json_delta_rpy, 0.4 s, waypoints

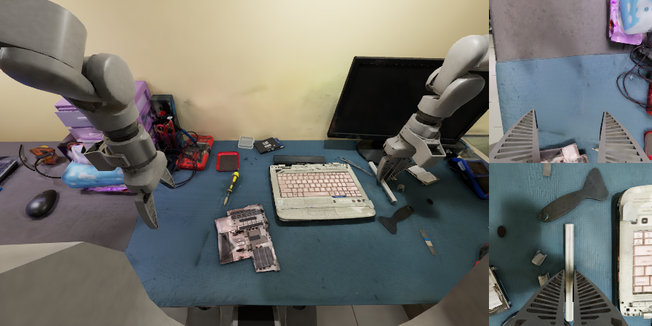R 332 -466 30, 0 0 -100, 1 100 0, 13. L 171 245 116, 0 0 -100, 100 -9 0, 114. Base. Head 0 44. Camera -119 24 571, 70 0 -72, 0 -100 -1

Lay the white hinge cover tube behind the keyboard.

{"right": {"position": {"x": 2.4, "y": -3.4, "z": 32.3}, "rotation": {"roll": -0.3, "pitch": -0.4, "yaw": 0.0}, "grip": 0.08}, "left": {"rotation": {"roll": -0.1, "pitch": 0.1, "yaw": 0.0}, "grip": 0.96}, "base": {"forward": -0.1, "left": 0.0, "turn_left": 0.0}}
